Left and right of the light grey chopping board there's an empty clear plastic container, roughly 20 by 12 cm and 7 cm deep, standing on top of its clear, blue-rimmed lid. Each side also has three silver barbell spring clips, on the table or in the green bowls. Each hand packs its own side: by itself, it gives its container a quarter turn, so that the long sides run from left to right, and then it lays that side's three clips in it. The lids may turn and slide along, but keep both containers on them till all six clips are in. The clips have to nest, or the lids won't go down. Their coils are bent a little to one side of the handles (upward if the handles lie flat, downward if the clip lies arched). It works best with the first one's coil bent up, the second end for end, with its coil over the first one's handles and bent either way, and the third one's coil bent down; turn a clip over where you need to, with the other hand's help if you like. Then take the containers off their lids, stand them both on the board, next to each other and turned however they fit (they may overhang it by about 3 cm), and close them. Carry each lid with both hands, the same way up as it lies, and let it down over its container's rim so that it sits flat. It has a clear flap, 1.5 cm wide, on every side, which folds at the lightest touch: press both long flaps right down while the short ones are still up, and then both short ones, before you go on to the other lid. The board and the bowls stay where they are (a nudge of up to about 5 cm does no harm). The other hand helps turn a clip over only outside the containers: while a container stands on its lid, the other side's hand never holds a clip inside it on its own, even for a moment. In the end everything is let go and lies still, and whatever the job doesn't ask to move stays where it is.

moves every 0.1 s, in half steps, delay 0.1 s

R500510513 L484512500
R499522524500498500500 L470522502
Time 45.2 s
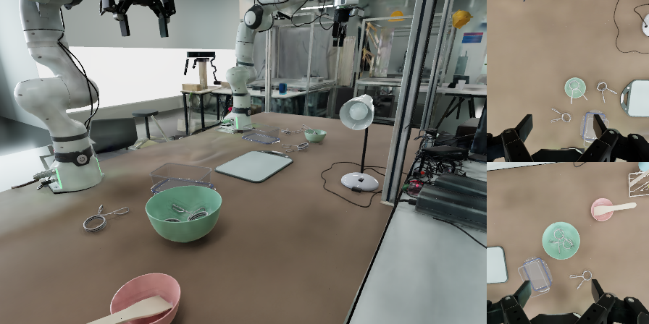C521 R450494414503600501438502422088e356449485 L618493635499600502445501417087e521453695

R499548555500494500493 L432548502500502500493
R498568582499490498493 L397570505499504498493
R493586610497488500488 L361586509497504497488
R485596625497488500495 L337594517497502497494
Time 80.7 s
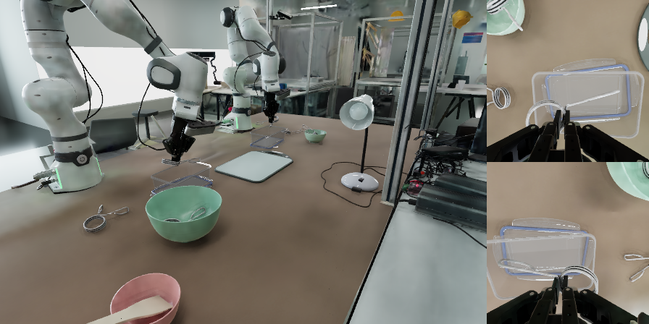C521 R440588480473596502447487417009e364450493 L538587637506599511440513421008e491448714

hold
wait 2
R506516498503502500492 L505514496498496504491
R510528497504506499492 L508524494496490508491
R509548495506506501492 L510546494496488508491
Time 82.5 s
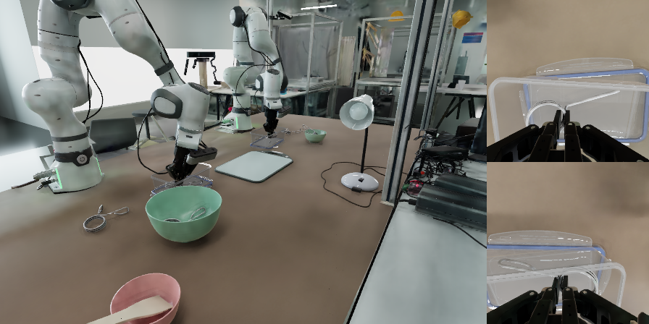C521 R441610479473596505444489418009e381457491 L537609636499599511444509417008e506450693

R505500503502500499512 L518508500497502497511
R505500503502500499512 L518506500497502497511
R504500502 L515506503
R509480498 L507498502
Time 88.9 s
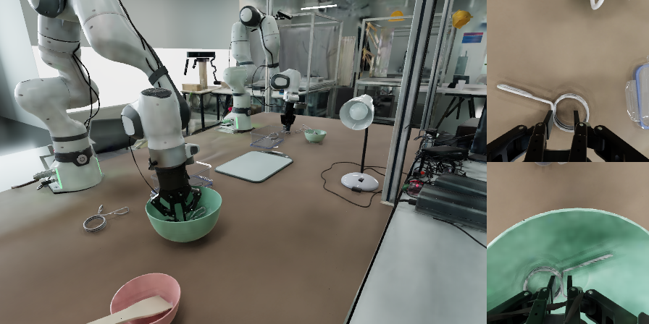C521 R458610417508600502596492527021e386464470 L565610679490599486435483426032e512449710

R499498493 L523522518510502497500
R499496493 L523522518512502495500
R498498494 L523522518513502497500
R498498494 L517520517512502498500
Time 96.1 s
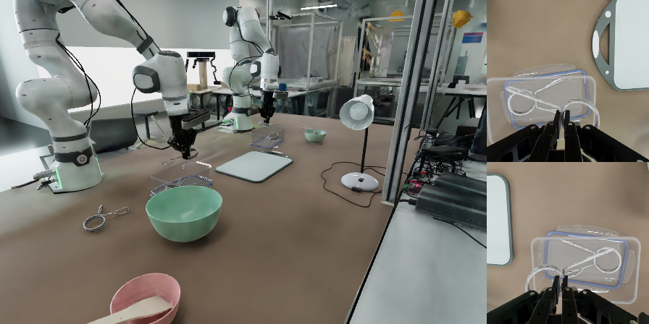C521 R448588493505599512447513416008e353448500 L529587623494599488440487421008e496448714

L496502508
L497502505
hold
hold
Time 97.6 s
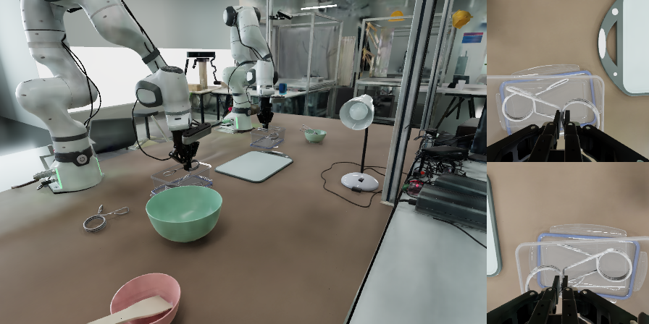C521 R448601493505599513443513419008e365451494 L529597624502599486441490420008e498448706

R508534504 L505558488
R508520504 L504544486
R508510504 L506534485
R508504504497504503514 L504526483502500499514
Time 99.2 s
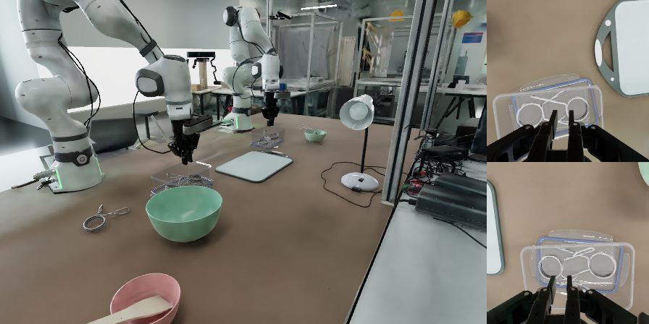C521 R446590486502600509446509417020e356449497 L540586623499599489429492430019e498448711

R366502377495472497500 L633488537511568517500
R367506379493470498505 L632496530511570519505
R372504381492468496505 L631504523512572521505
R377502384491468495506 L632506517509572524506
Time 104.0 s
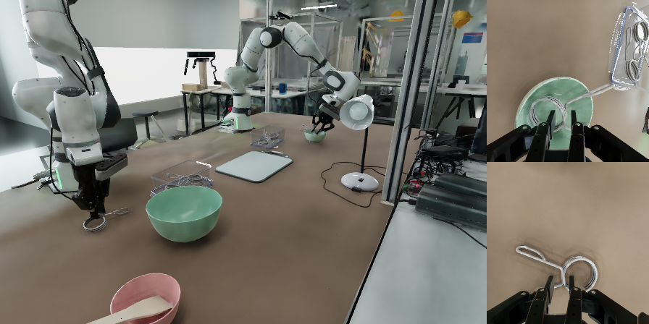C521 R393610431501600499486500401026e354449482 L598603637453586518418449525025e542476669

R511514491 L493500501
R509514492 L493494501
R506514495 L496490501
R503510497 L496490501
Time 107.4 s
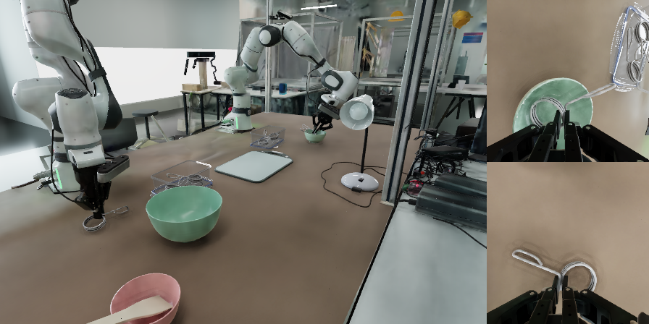C521 R394610431500600501486501401009e353449484 L598602637454587517417451526008e540473671

R541396539497510500492 L474366503506488495491
R557392559496512498491 L451372504508478488491
R574402582494516499492 L413408505513462478491
R585416598496518498492 L376442507518450472491
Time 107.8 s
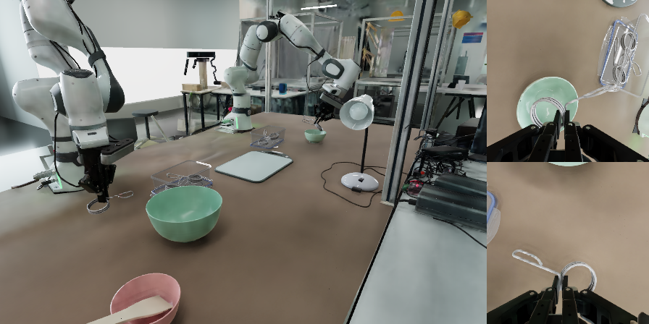C521 R401596436500600501480500402009e343448496 L597586635457589515413455517008e534466676

R591436609497522500492 L350468508519440466491
R595452611499522498492 L339482510516436463491
R598470611499524498492 L336484512510434463491
R602480610499524498492 L340484514508432462491
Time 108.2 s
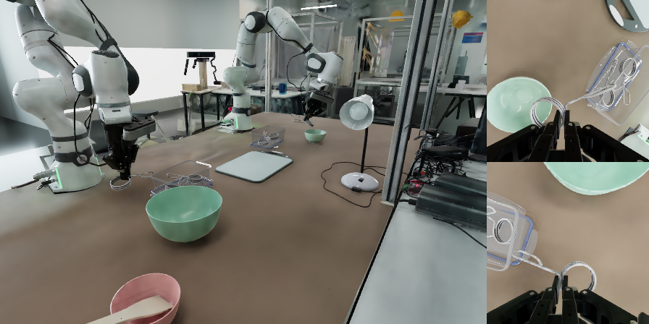C521 R411588451500600499470499405009e336449507 L581584632467593514406469488008e522457684

R607488609500524500492 L343484514503432463491
R612494609503524500492 L344486513500430463491
R615502610503524500492 L347490510497430466491
R616510611506524501492 L351496509495430465491
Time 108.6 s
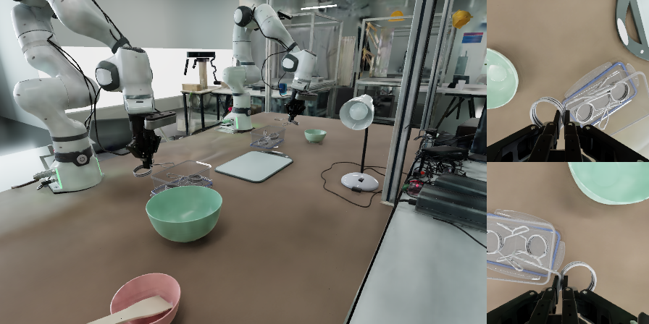C521 R425585468501600496457497410009e337449509 L558585631483598509414490450008e508449700

R609516602507522502492 L366500511493436470491
R602518594508520501492 L378502510493440472491
R586518574508514501492 L409498513492454478491
R572516558508510501492 L435496513493464482491
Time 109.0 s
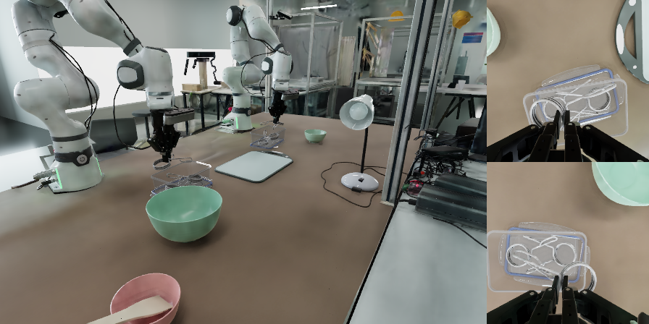C521 R435585479501600496449497414009e343449508 L541587630494600505430499428008e500448709

R553512539507506499492 L463490512493478488491
R542510525504504499492 L482488513494488492491
R533508517 L492486512496494495491
R530508514 L496486511496496495491
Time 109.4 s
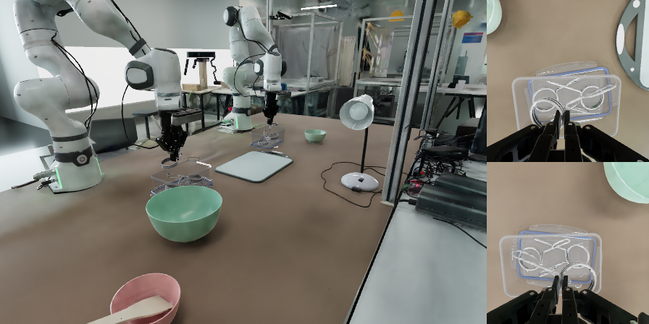C521 R439586484500600498445498416009e347448506 L535588630498600503439501421008e496448713

R530508514 L496486511
R530508514 L496486511
R526508512 L495486509
R519508507 L495488507
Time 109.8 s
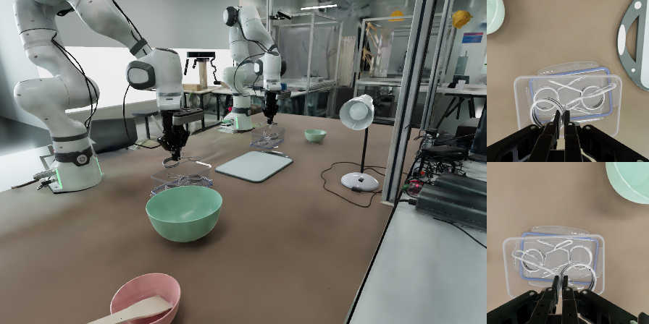C521 R441586485501600498445499417009e348448506 L535587631499600502440501420008e496448714

R510506502 L495492504
R504504499 L498496501
R497500497
R496496495
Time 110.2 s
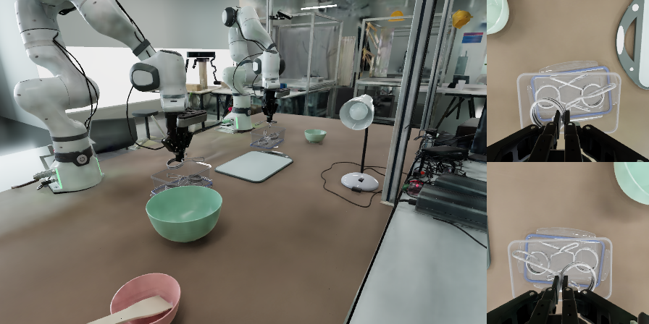C521 R444588486500600500445500416009e351448503 L535585632500600501440501420008e494448718

R496494495 L500504497
R496494495 L503504497
R496494495 L503504497
R495494497 L503504497
R496494498 L503504497
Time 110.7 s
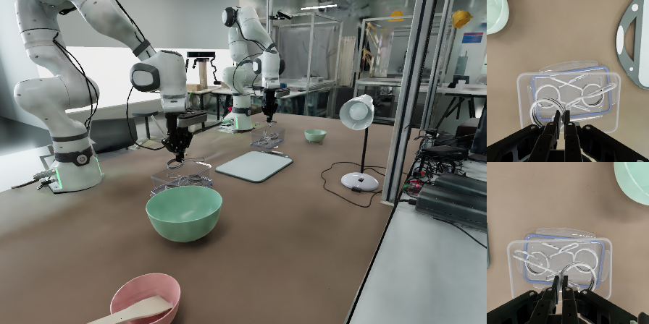C521 R444588486500600499445500416009e352448503 L535585632500600501440501420008e494448718

R496494498 L500504497
R496496498 L500504497
R494496499 L500504497
R493498498 L500504497
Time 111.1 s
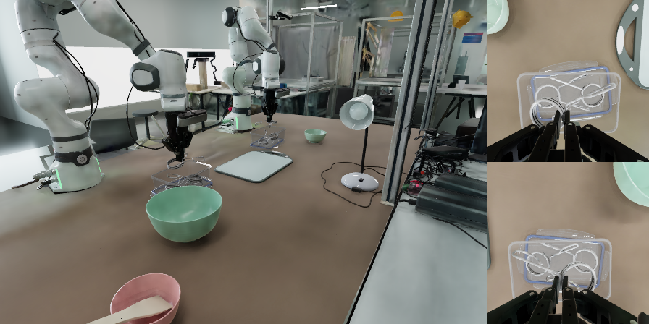C521 R444587485501600499445500416009e351448503 L535585632500600501440501420008e494448718

R492500499 L502504496
R492502499 L502504496
R493502501 L502502496
R496502501 L503500495
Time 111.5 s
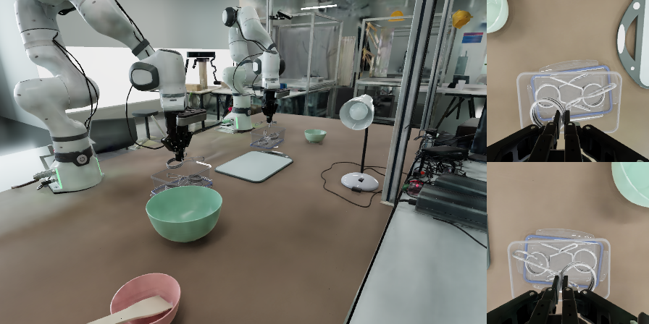C521 R443587485501600498445499416009e350448504 L534586632500600501440501420008e494448717

L503498495
L502498496
hold
hold
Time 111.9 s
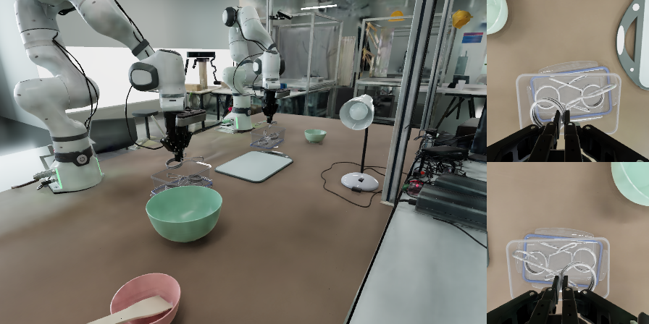C521 R443587485501600498445499416009e351448504 L535586631500600501440501420008e495448716

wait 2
R506516501504500502492 L502516499503502500491
R507534499505500503492 L505534496504502499491
R508554501505500503492 L506554495
R510574499505500503492 L505568493
R513582497 L503570495
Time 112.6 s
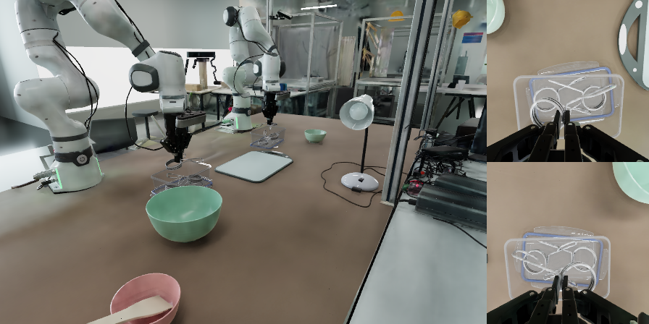C521 R442590485499600499446499416009e353449502 L535591631500600502439502421008e497448711

R514584498 L502566499
R513574500 L502552499
R514564501 L502542499
R514544501 L502524499
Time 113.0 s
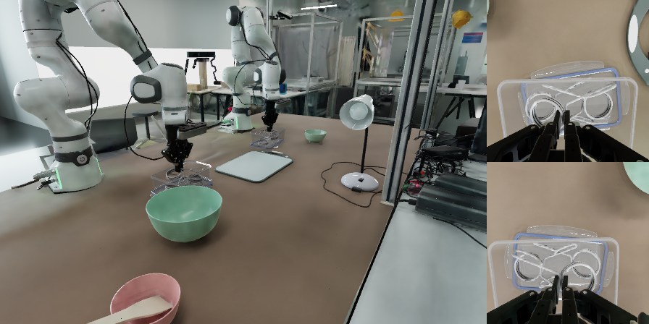C521 R442598485498600499446498416009e360449497 L535599631500600503439502421008e501448703

R514530501 L504512499
R516518500503500497514 L504502499502498499514
R517514499503500497512 L503498500500498497511
R517512499503500497512 L503498500500498497511
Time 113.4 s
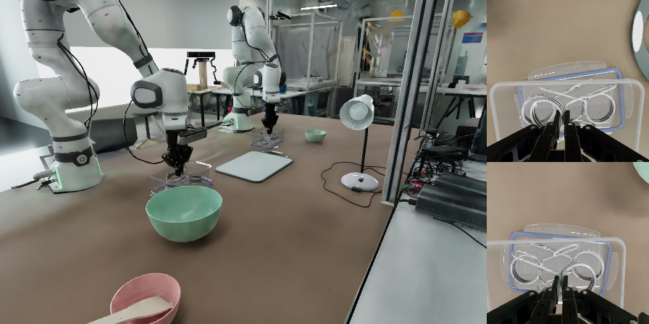C521 R442601485498600500446499416014e363450495 L535602631500600504439503421013e503449699

R514514498
R513498500 L500482503
R511480501 L500464503
R508448504 L500440503
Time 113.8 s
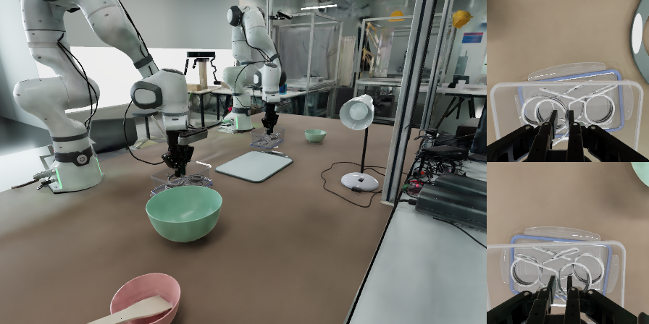C521 R444601484499600500445500416021e363450495 L535601630501600504439503421019e502449700

R502420506 L499420506
R501410504501480502500 L496412511500508500500
R504410502500462500500 L492412515498516501500
R507430502500436497500 L481428524500546500500
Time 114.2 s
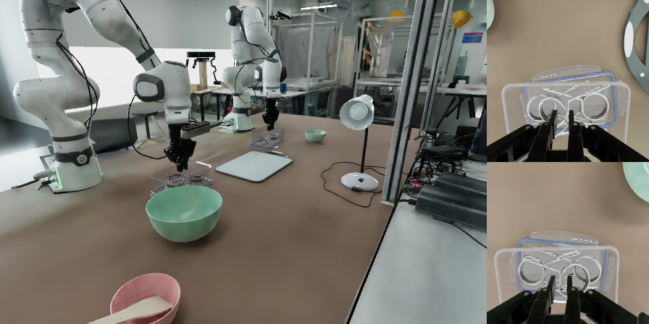C521 R446593483498600500450499413021e360449497 L536593629501600505438504422019e499448706

R511452504503418497500 L471444527501570502500
R514472504506406501500 L462462532504592502500
R517482502507400502500 L454474536504602502500
R520484499505398503500 L452482540505606503500
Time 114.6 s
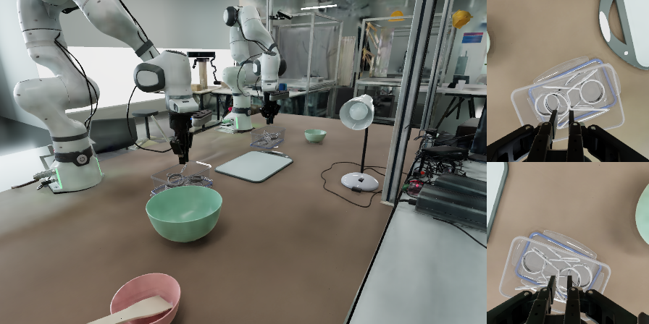C521 R449587481500600498491498400021e356449499 L534587630503600506413506451019e496448713

R524488498504396502500 L452482543507608505500
R527492498504396502500 L453480544507608505500
R527494498503394503500 L455480543507608505500
R527494498503398503500 L455480543508606506500
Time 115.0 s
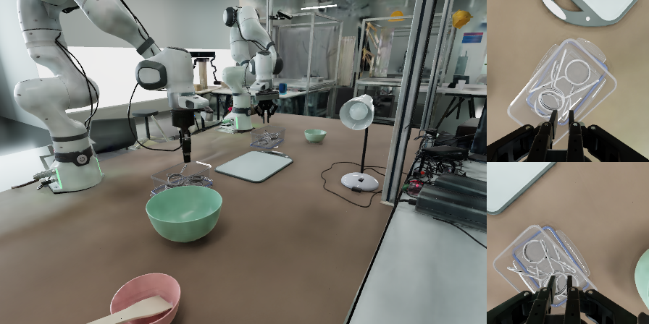C521 R452585479502600499541498409021e357449498 L529586633506599509400506503019e496448718

R527494498502400506500 L455480543506604508500
R523498499502414506500 L460484539506590508500
R518502500502428506500 L464486535504578507500
R511514504504450505500 L473500530502554506500
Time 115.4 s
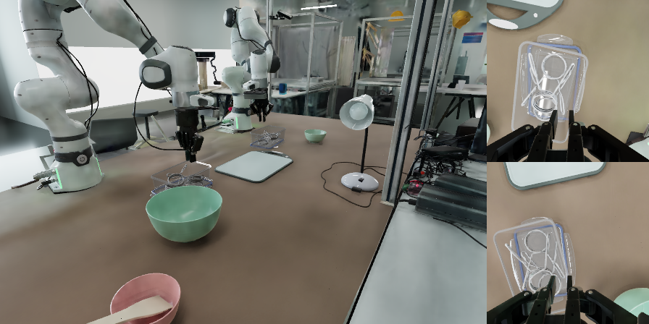C521 R456585478501600499573498432021e359449496 L525585636508599510410503544019e496449723

R505526506504468505500 L479514528501534504500
R502522509503482503500 L485514523501518504500
R505516509503488500500 L487510519498512504500
R505508509503490500500 L489504512497508505500
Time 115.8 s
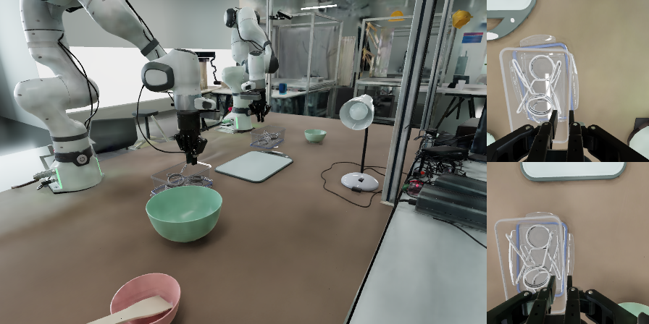C521 R456588478500600499582500443021e362450494 L523586638509599512418501558019e497449725

R506502508503492500500 L489502509495508504500
R505500506503492500500 L491502508495506504500
R505500506503492500500 L489502509495506504500
R504500507503494500500 L489500509497506503500
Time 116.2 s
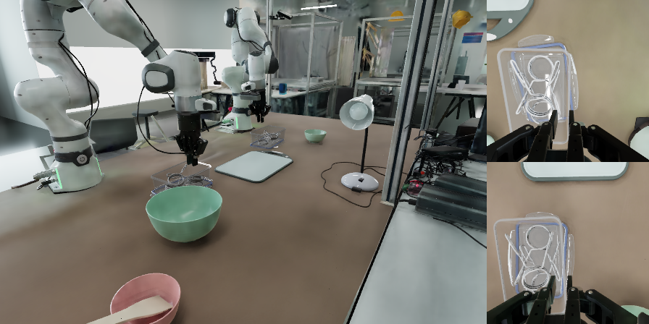C521 R456588478500600499583500445021e363450494 L523587638508599511419500559019e497449725

R501500507 L492496506
R499500506 L495494504
R498500504 L498492501
L501494502
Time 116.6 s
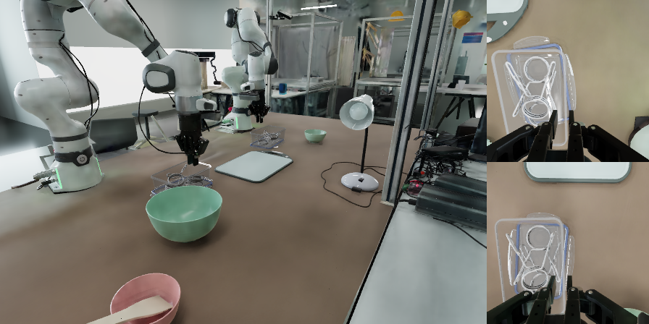C521 R457588478500600500584500446021e363450494 L521587639508599510420500561019e497449726

hold
hold
hold
hold
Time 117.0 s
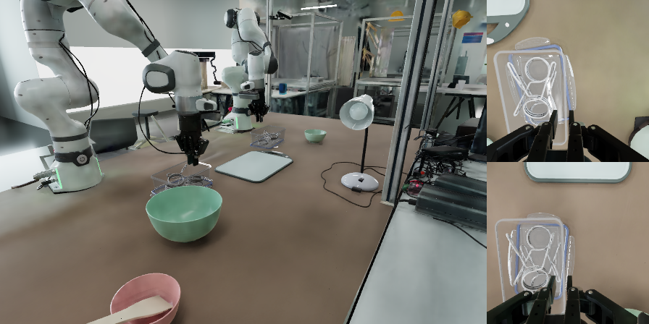C521 R457588478500600500584500446021e363450493 L521586639508599509420501561019e497450728

hold
hold
hold
L495508494503500500508
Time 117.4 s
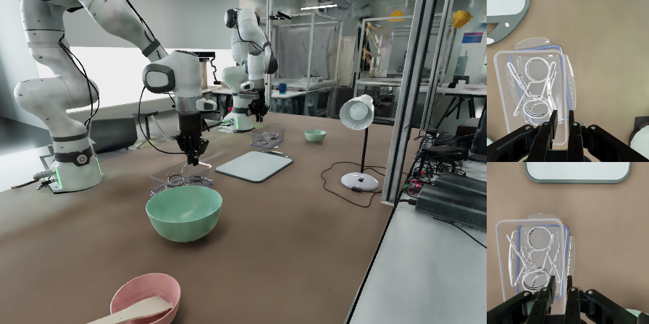C521 R457588479500600501584500446021e363450493 L521586639508599509421501561019e497450728

L488516486503500500508
L488516486503500500508
L488516486
L488514486
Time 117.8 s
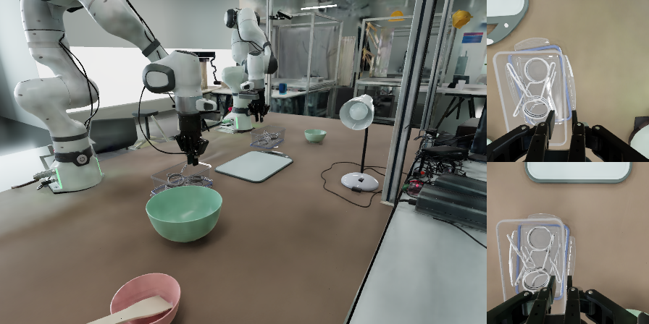C521 R456588479500600501584501446021e363450493 L521587639508599509421501561028e497449727

L491514486
R501512502499500498505 L494524487
R503526500499500498505 L495532488
R503544500499500498507 L498540491
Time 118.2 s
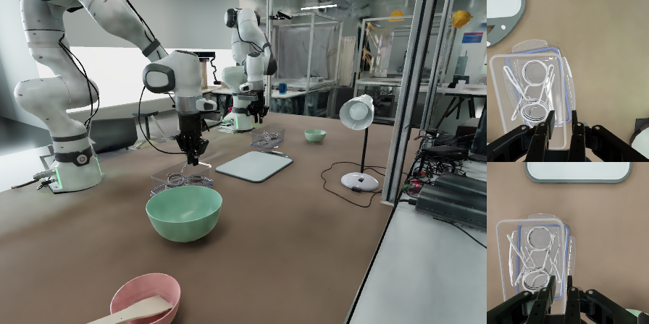C521 R456588479500600501584501446025e364450493 L520589638508599509421501562028e498449724

R506558501 L499546493
R504562499 L501544494
R505562496 L505542496
R502554493 L506536498
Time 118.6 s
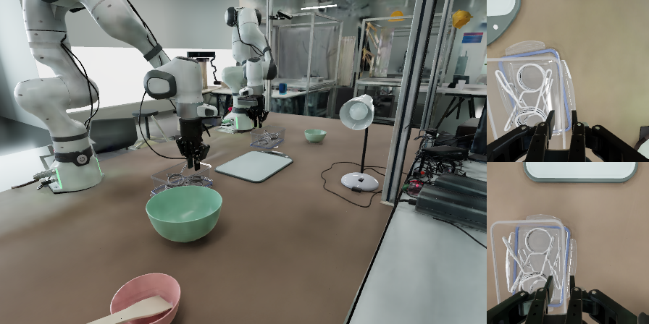C521 R457594480499600503584502446028e367451491 L519595638507599509421500561027e499448717

R502548490494502499500 L509532498
R504542489493502498500 L510528497
R505538491493502498500 L512526498
R506528492495502497500 L512516498
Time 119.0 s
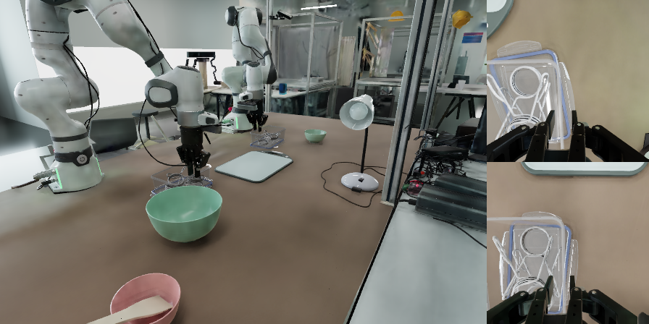C521 R457600479499600502585502447028e372453488 L519600637507599510421499561027e500448710

R506520495495502497500 L513508500
R506514495495502497500 L514502498
R508508494495502497500 L515498496
R508506494495504497473 L515496496497498497472
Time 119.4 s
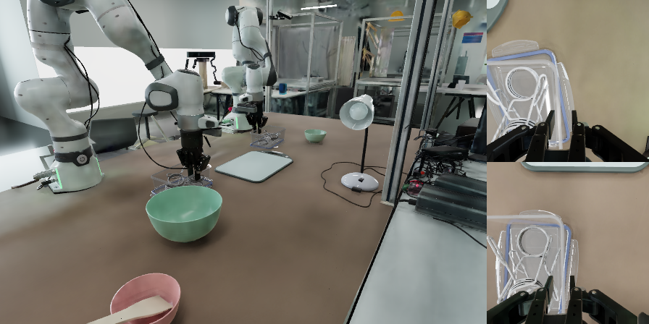C521 R457602479499600503585503447028e374454487 L518602638507599510421499561027e500448707

R508506494495504497473 L513494497497498497472
R505506496496502498474 L512494498499498498473
R502504499497502500492 L508494501499500498489
R502504499 L504496502
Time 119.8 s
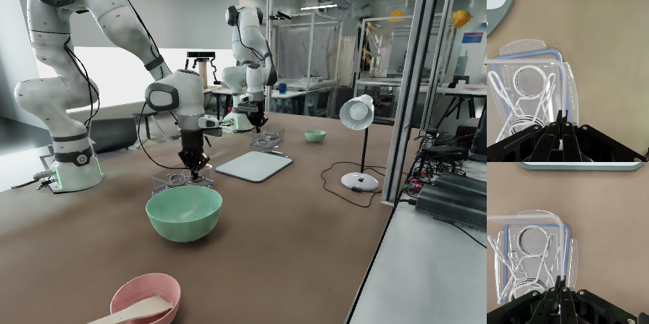C521 R457602479499600501585501447002e374454487 L520602637507599509421500561002e500448707

R502504499 L504496502
R502484499 L503480503
R500464500 L503462503
R504438502 L501438504
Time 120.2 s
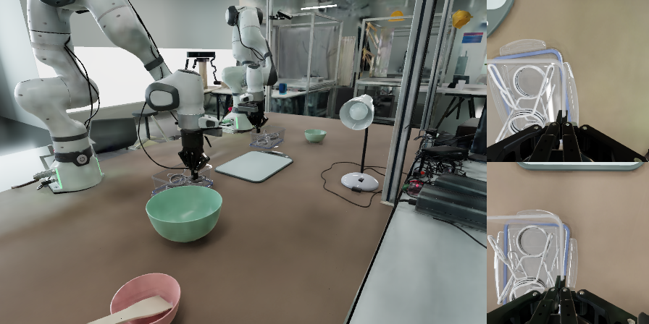C521 R457602479499600500584501446002e374454487 L520602637508599509421500561002e500448708

R507412502 L501414504
R546412511 L489412478498498501497
R582420520 L478418448
R618442532503502500498 L461438410
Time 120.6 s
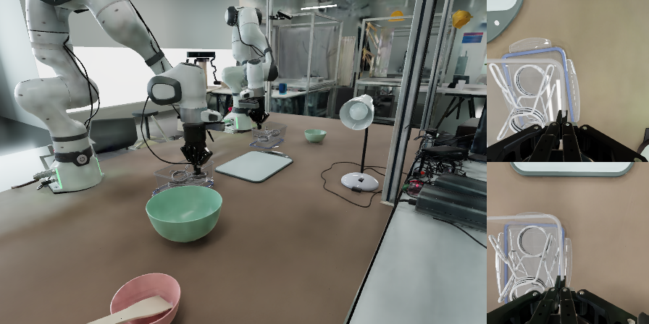C521 R463594478501600499584499446002e373453488 L521593634509599510420501560002e499448712

R642464535 L449460386498498504497
R656484534504504505498 L441476370
R665498532504504505498 L439494361504494505497
R669502531505504506498 L436504358507494505497
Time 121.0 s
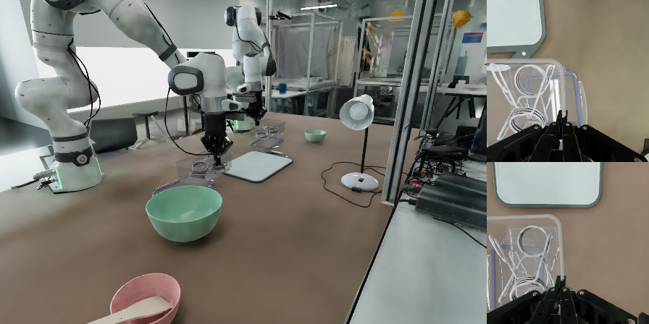C521 R483590483502600499583497445002e382458486 L516588618510599507420504560002e498448706

R669502534504504505498 L433508358507494505497
R663496546502504506498 L426508361507494505497
R659492560501504504498 L420504364507494505497
R647488583 L412502370504496505497
